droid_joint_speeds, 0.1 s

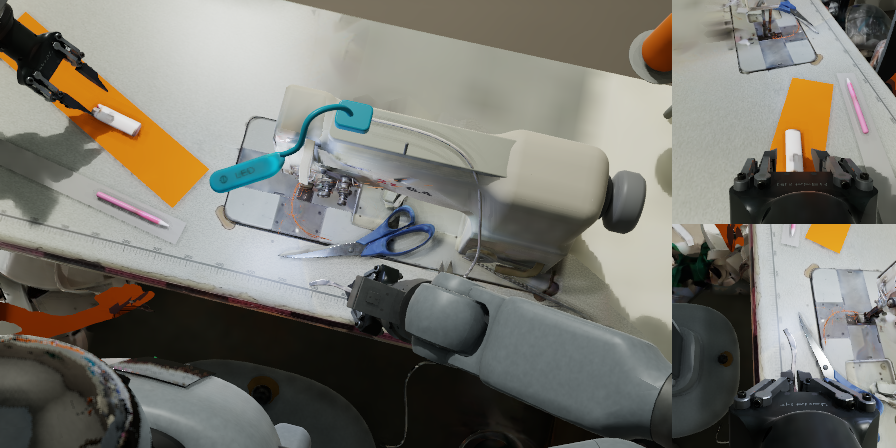R joints -142 -26 61 133 45 -28 -3, 269 -138 89, 19 41 -89, 98 -11 16, 6. L joints 159 43 -66 -51 -66 -40 68, 473 312 65, -16 -65 -74, -97 24 0, 42. Camera 69 -165 1267, 24 6 -97, 23 -97 0

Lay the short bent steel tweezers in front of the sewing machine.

[-0.41, -0.99, 0.35, -0.19, 0.91, -0.06, 0.81, 1.00, 0.00, 0.00, 0.00, 0.00, 0.00, 0.00, 0.00, 0.58]
